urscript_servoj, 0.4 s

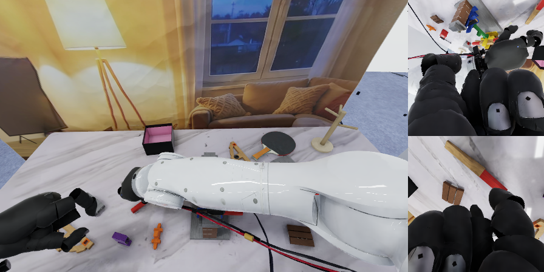R joints -21 -88 -11 -72 -34 2 21, 436 194 107, 6 -3 -100, -72 -69 -2, 23, tips -55 -114 190, -44 -145 199, -50 -116 104, -25 -109 113, -14 -106 107. L joints 152 -41 -130 -131 13 -31 -11, 292 218 273, 2 -83 -56, 99 -6 14, 20, tips -18 123 206, -7 139 204, -23 116 122, -2 109 119, 11 106 112. Camera 164 -9 619, 72 1 -69, 0 -100 -2
servoj([-0.3737, -1.5285, -0.1984, -1.2645, -0.5992, 0.0265, 0.3611]) # right
rq_move(192) # right
set_thumb([-0.055, -0.114, 0.190]) # right
set_index([-0.044, -0.145, 0.199]) # right
set_middle([-0.050, -0.116, 0.104]) # right
set_ring([-0.025, -0.109, 0.113]) # right
set_little([-0.014, -0.106, 0.107]) # right
servoj([2.6476, -0.7174, -2.2638, -2.2823, 0.2240, -0.5452, -0.1845]) # left
rq_move(202) # left
set_thumb([-0.018, 0.123, 0.206]) # left
set_index([-0.007, 0.139, 0.204]) # left
set_middle([-0.023, 0.116, 0.122]) # left
set_ring([-0.002, 0.109, 0.119]) # left
set_little([0.011, 0.106, 0.112]) # left

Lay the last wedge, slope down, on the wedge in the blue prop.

servoj([-0.4009, -1.6474, -0.2323, -1.0895, -0.6260, -0.0408, 0.3171]) # right
rq_move(183) # right
set_thumb([-0.054, -0.115, 0.189]) # right
set_index([-0.043, -0.145, 0.199]) # right
rq_move(195) # left
set_thumb([-0.018, 0.124, 0.206]) # left
set_index([-0.006, 0.138, 0.204]) # left
set_little([0.011, 0.106, 0.111]) # left
